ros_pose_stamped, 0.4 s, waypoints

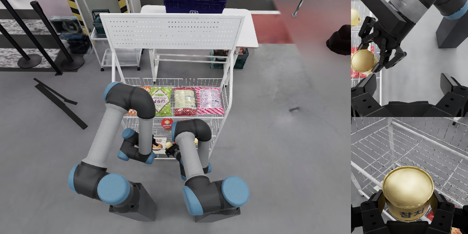R 445 50 -407, 62 44 -64, 61 -79 5, 58. L 351 141 -255, -8 -57 -82, -100 6 6, 85. Camera -150 -9 1033, 53 1 -85, 2 -100 0
right_pose: {position: {x: 0.4451, y: 0.0498, z: -0.4066}, orientation: {x: -0.855, y: -0.301, z: -0.405, w: 0.116}}
right_gripper: {position: 0.0581}
left_pose: {position: {x: 0.3514, y: 0.1412, z: -0.2549}, orientation: {x: 0.661, y: -0.687, z: 0.185, w: 0.239}}
left_gripper: {position: 0.0849}

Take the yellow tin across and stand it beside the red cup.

right_pose: {position: {x: 0.3960, y: 0.0724, z: -0.3813}, orientation: {x: -0.794, y: -0.455, z: -0.357, w: 0.188}}
right_gripper: {position: 0.0180}
left_pose: {position: {x: 0.3606, y: 0.1341, z: -0.3067}, orientation: {x: 0.578, y: -0.727, z: 0.234, w: 0.289}}
